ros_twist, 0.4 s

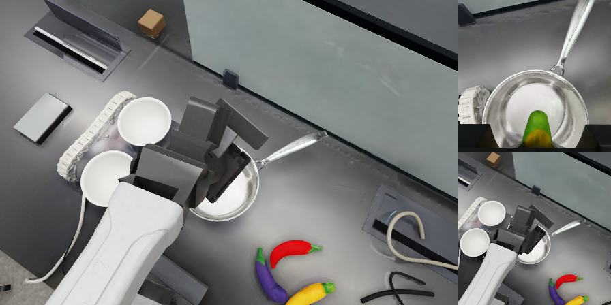R 251 36 142, 43 -8 -90, -18 -98 0, 29. Camera 162 -48 668, 28 16 -95, 54 -84 2

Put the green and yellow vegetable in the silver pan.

twist: {linear: {x: 0.048, y: -0.007, z: -0.101}, angular: {x: 0.01, y: -0.02, z: 0.00}}
gripper: {position: 0.000}
